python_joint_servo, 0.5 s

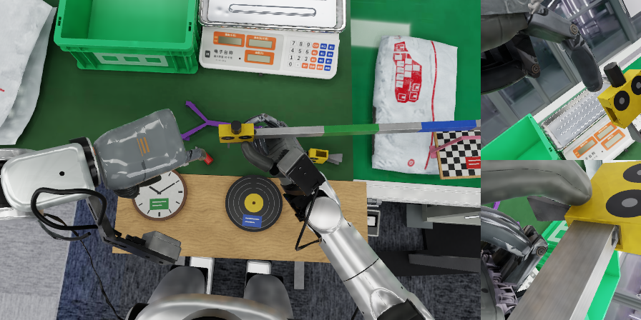R joints -21 -5 42 -78 -9 1 -25, 382 -16 279, -7 98 18, 100 8 -4, 19, tips 64 141 100, 66 141 131, 26 100 80, 22 99 84, 8 124 87. L joints -55 32 -51 -131 -25 -53 13, 308 79 351, 29 -23 -93, -43 83 -34, 68, tips 47 -113 134, 25 -157 151, -11 -109 87, -17 -112 85, -26 -133 88. Camera 209 -22 908, 20 2 -98, 9 -100 0
right.servo_j([-0.371, -0.084, 0.732, -1.362, -0.164, 0.011, -0.433])
right.gripper.move(0.019)
right.move_thumb(0.064, 0.141, 0.100)
right.move_index(0.066, 0.141, 0.131)
right.move_middle(0.026, 0.100, 0.080)
right.move_ring(0.022, 0.099, 0.084)
right.move_little(0.008, 0.124, 0.087)
left.servo_j([-0.955, 0.559, -0.890, -2.280, -0.437, -0.923, 0.220])
left.gripper.move(0.068)
left.move_thumb(0.047, -0.113, 0.134)
left.move_index(0.025, -0.157, 0.151)
left.move_middle(-0.011, -0.109, 0.087)
left.move_ring(-0.017, -0.112, 0.085)
left.move_little(-0.026, -0.133, 0.088)

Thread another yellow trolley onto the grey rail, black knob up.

right.servo_j([-0.364, -0.136, 0.708, -1.391, -0.192, 0.042, -0.439])
right.gripper.move(0.000)
right.move_thumb(0.064, 0.141, 0.101)
right.move_index(0.066, 0.140, 0.131)
left.gripper.move(0.070)
